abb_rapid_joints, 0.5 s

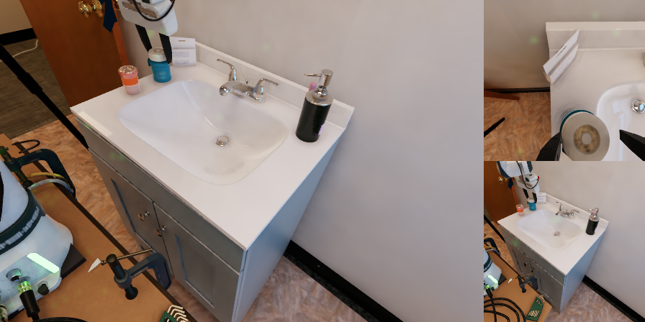R joints -30 24 57 -122 -42 133 103, 525 231 84, 16 -5 -99, -3 -100 4, 80. Camera 37 -415 432, 59 38 -71, 60 -80 7
MoveAbsJ [-30.1,23.6,57.5,-122.1,-41.6,133.5,103.3], vmax, fine, tool0;
g_MoveTo 79.8;

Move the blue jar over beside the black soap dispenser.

MoveAbsJ [-27.3,29.5,53.8,-120.9,-45.3,136.6,105.1], vmax, fine, tool0;
g_MoveTo 80.4;
